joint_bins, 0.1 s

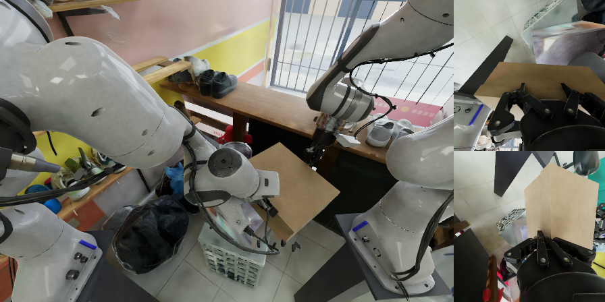R joints -11 -2 28 -163 44 139 -56, 255 -327 43, -32 36 -88, -45 76 47, 0. L joints -108 33 28 -132 2 185 -33, 129 -132 29, 26 -38 -89, 85 53 2, 88. Camera -235 0 624, 73 -3 -69, -6 -100 -2

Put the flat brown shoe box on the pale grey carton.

132 145 129 134 133 141 131 1 136 133 123 125 135 137 129 255
